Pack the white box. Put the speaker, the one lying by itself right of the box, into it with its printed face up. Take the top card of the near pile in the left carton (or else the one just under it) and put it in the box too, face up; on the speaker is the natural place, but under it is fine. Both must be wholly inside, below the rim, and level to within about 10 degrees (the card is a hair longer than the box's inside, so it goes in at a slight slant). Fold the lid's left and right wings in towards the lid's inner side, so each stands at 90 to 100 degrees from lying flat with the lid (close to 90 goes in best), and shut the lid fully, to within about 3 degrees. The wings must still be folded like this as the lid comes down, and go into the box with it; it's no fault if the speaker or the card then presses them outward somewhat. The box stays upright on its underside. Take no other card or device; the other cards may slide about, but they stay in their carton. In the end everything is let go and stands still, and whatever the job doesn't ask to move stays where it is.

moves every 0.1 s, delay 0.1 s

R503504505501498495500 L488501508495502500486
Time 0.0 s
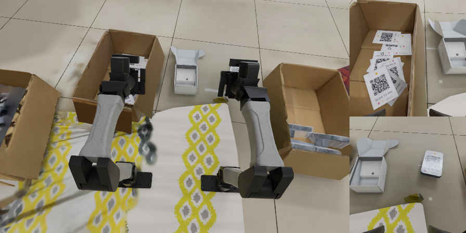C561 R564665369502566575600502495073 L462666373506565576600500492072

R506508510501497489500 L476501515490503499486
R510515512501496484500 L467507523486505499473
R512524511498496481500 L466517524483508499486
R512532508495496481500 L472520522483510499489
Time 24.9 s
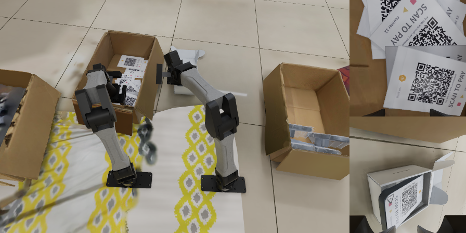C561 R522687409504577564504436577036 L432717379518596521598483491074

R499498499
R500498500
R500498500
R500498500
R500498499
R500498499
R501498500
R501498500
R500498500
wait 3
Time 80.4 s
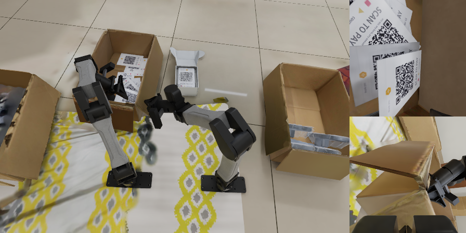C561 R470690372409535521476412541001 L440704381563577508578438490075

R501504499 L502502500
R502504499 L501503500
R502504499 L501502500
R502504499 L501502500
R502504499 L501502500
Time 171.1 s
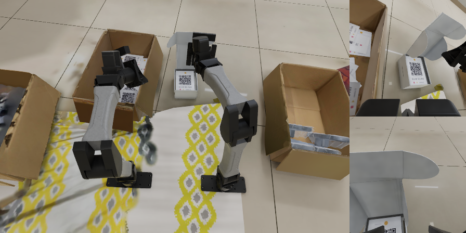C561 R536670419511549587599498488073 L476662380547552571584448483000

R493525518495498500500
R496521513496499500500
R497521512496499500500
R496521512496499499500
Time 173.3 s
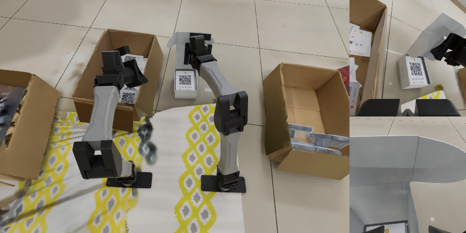C561 R534678427510553584599498489060 L476662380547552571584448483000

R503499500500500500462
R504499500500500500483
R503499499500500500469
R502499499500500500484
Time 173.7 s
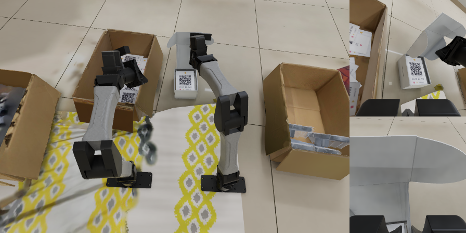C561 R535678428510553584599498489008 L476662380547552571584448483000

R501499499500500500492
hold
hold
hold
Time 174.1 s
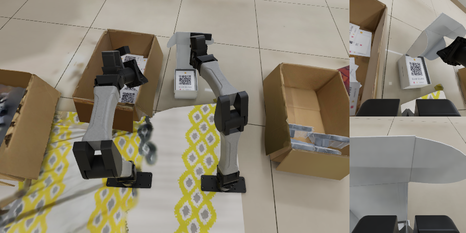C561 R535678428510553584599498490001 L476662380547552571584448483000

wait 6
R501505498
R501511498501500500499
R501513494504500499499
R501514490507500499499
R501515487508500499499
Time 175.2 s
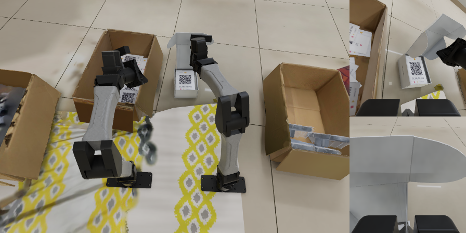C561 R535679428509545589600500490001 L476662380547552571584448483000

R500516485508501499499
R500516485507501499499
R500515485507502499499
R499515485507501499499
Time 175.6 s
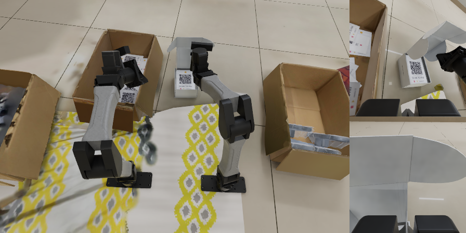C561 R535680425508532594600502491001 L476662380547552571584448483000

R500515485508502499499
R500515485508502499499
R500515485508502499499
R500514486508502499499
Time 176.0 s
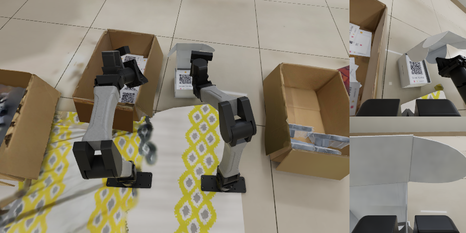C561 R535683422508518598600503491001 L476662380547552571584448483000

R501514486508502499499
R501512490504502498499
R500511491503502498499
R499511492505502499499
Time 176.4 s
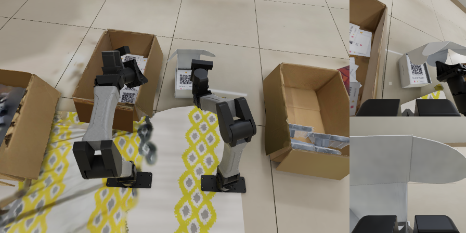C561 R536684418509507599600503491001 L476662380547552571584448483000

R498511493505502500499
R496512494506501500499
R495513495507501500499
R495513496505501500499
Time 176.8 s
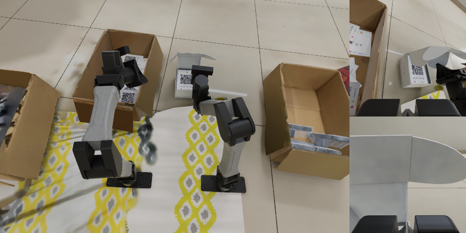C561 R537685417510498600599504490001 L476662380547552571584448483000

R495511498
R495508499
R494507499
R494507499
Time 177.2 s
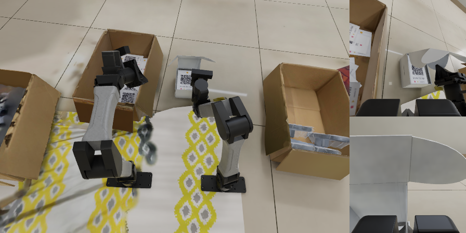C561 R537687416511496599599504489001 L476662380547552571584448483000

R494507500
R495506500
R495506500
R496505500
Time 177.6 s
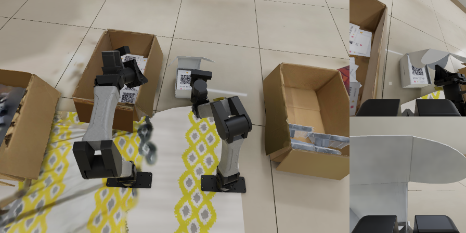C561 R537687416512495599599504488001 L476662380547552571584448483000

R496505500
R496505500
R496505500
R497504501
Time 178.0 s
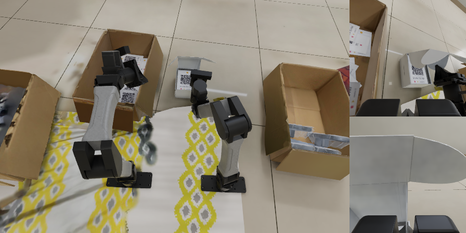C561 R537687416513496599599504488001 L476662380547552571584448483000

R497504501
R497503501
R497503501
R498502501
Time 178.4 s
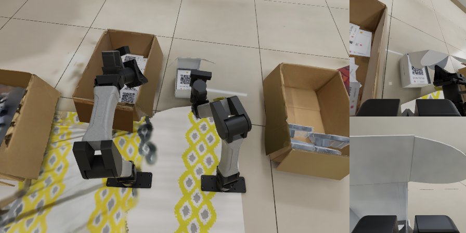C561 R536688416512496599599504488001 L476662380547552571584448483000

R498500501
hold
hold
hold
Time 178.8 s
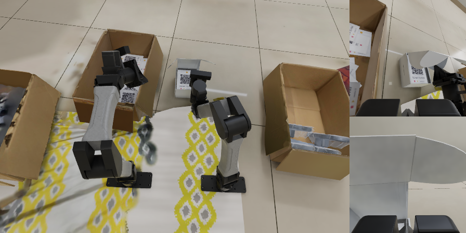C561 R536688416512497599599504489001 L476662380547552571584448483000

hold
R500499500501499500540
R500499500501499500540
R502497500501501500540
R507491499502503500524
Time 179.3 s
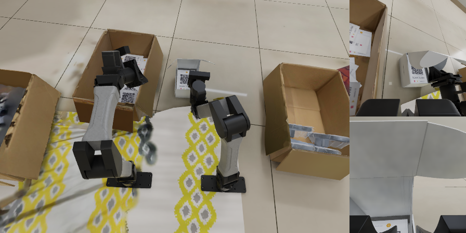C561 R534691416507499600600503493048 L476662380547552571584448483000

R508490500503504501507
R508490499503504501500
R507490499502503501500
R506492499502503501500
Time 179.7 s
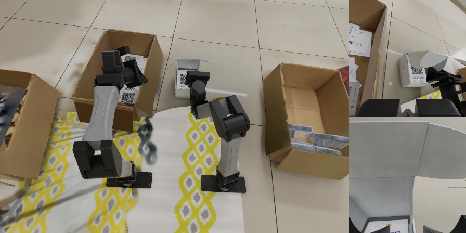C561 R534690416508498600600503492055 L476662380547552571584448483000

R505492499
R503491488499501501500
R501490477496501500500
R500488469494500501500
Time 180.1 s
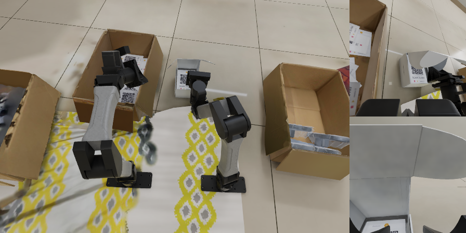C561 R536689413511501599599502489055 L476662380547552571584448483000

R496488467494500502500
R489491464495499502500
R483495462496499502500
R485499471497499502500
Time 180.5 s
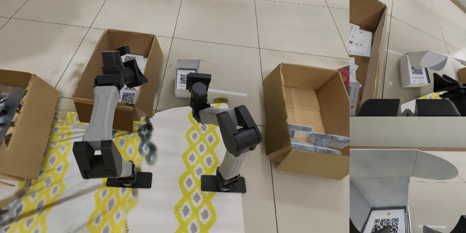C561 R533685402509507599600500491055 L476662380547552571584448483000

R483502474498499501500
R484503475499499501500
R482505474
R486503480499499501500
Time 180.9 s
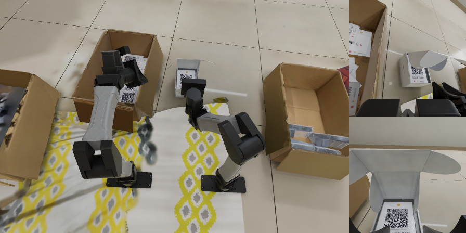C561 R526685393506507600600499494055 L476662380547552571584448483000

R490501484
R493501486
R492502486499500501500
R493504488
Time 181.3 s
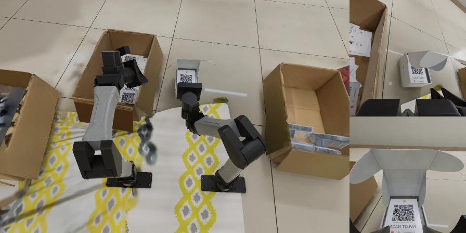C561 R522684389506507600600499494055 L476662380547552571584448483000

R495504490
R495504490499499501500
R495504490
R494503490
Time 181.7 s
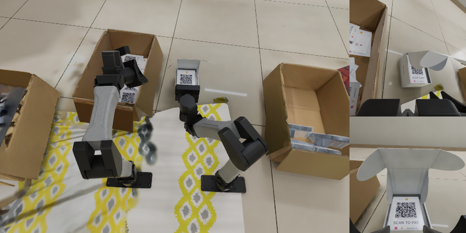C561 R521684387505507600600499495055 L476662380547552571584448483000

R495503493
R497502495
R499503497
R499503497
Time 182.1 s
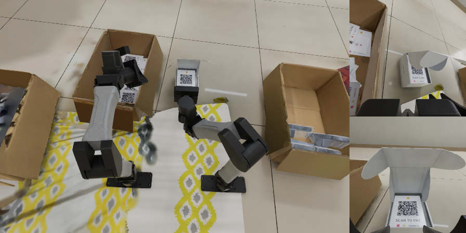C561 R520684386505507600600499495055 L476662380547552571584448483000

R498503497
R498503497
R498503497
R499502498
hold
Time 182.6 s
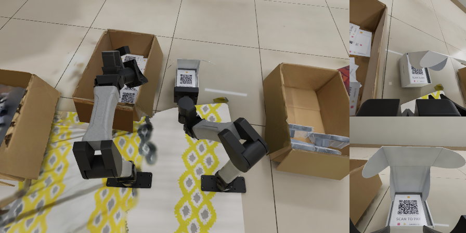C561 R519685385505508600600500495055 L476662380547552571584448483000

hold
hold
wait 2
R501485503497500499491
R501470505494500499491
